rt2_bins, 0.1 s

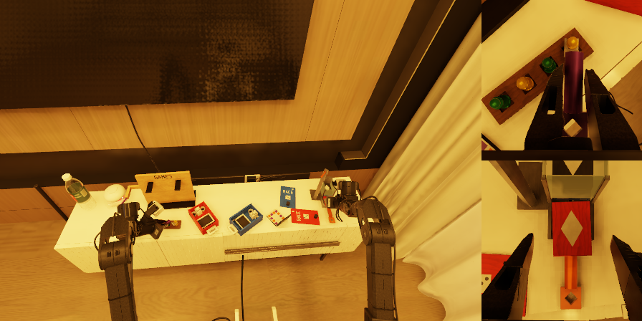R 547 -414 80, 68 -8 -73, -11 -99 0, 62. L 467 347 74, 53 -48 -70, -67 -74 -1, 16. Camera -51 62 965, 70 -5 -71, -6 -100 1

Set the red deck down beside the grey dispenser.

0 133 127 121 128 128 134 98 128 128 133 129 125 128 255
